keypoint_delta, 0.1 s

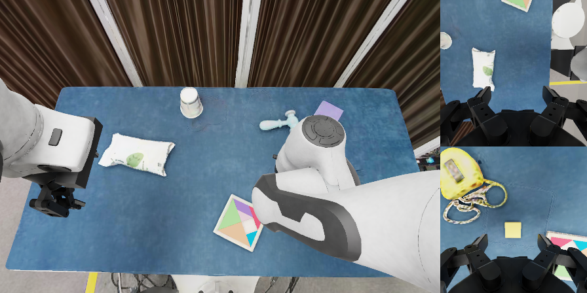R 172 705 197, 0 100 0, -30 0 -95, 85. L -242 450 134, 1 100 2, -7 2 -100, 85. Camera 761, 0 92 40, 100 0 0

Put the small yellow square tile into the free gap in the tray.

R500500500498500496501501505
